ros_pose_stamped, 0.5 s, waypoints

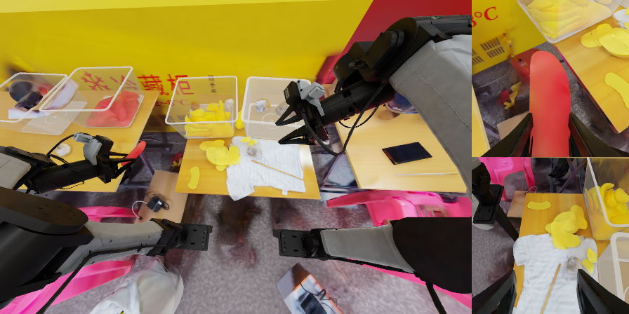R 277 -91 223, -4 76 -65, 100 5 -1, 58. L 236 416 102, 66 -36 -66, -48 -88 1, 33. Camera 57 10 509, 44 6 -90, 5 -100 -4
right_pose: {position: {x: 0.2769, y: -0.0913, z: 0.2228}, orientation: {x: -0.627, y: -0.656, z: -0.287, w: 0.306}}
right_gripper: {position: 0.0578}
left_pose: {position: {x: 0.2358, y: 0.4162, z: 0.1021}, orientation: {x: 0.884, y: -0.223, z: 0.398, w: 0.105}}
left_gripper: {position: 0.0330}

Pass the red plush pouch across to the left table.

right_pose: {position: {x: 0.2767, y: -0.0911, z: 0.2230}, orientation: {x: -0.627, y: -0.657, z: -0.287, w: 0.306}}
right_gripper: {position: 0.0589}
left_pose: {position: {x: 0.2443, y: 0.5681, z: 0.0621}, orientation: {x: 0.908, y: 0.011, z: 0.419, w: 0.001}}
left_gripper: {position: 0.0272}
